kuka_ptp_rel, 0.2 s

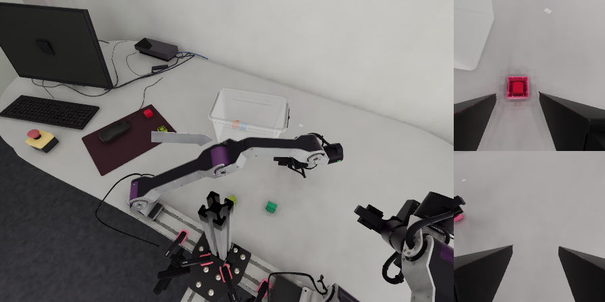R joints -10 49 41 -46 1 1, 228 -339 189, 56 -12 -82, -20 -98 1, 59. L joints -51 155 139 -63 -32 -71, 414 -80 48, 51 21 -83, 39 -92 1, 54. Camera -83 -64 716, 51 28 -82, 48 -88 0

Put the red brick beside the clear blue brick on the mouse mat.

R: GRIP(59.9)
L: PTP_REL {A1 1.86, A2 2.05, A3 1.50, A4 1.08, A5 2.44, A6 1.95}
L: GRIP(54.2)
